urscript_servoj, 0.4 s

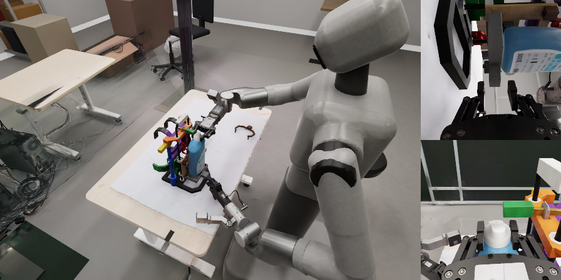R joints 37 33 -53 -83 48 -6 51, 416 58 259, 2 100 3, 100 -3 3, 31. L joints 31 15 12 -93 -87 16 -32, 345 104 62, 85 -52 0, -1 -2 100, 28. Camera 95 614 844, 32 -65 -69, -90 -44 0
servoj([0.6382, 0.5842, -0.9255, -1.4566, 0.8404, -0.1117, 0.8956]) # right
rq_move(142) # right
servoj([0.5327, 0.2680, 0.2026, -1.6259, -1.5156, 0.2860, -0.5645]) # left
rq_move(152) # left

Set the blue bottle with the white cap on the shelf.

servoj([0.6435, 0.5710, -0.9292, -1.4277, 0.8389, -0.1237, 0.9152]) # right
rq_move(255) # right
rq_move(151) # left
